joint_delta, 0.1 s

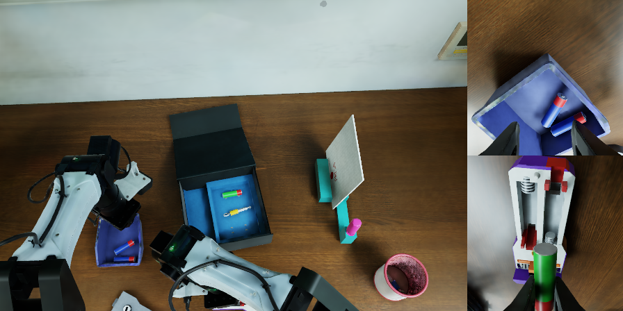R joints 56 120 91 -81 8 -34, 196 -2 80, -7 -35 -93, 100 2 -8, 13. L joints -1 110 85 -65 0 33, 359 249 98, -2 0 -100, -55 -83 1, 34. Camera 60 -7 941, 47 0 -88, -3 -100 -1

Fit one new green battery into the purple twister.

R528486473514517558487 L500500500500500500499
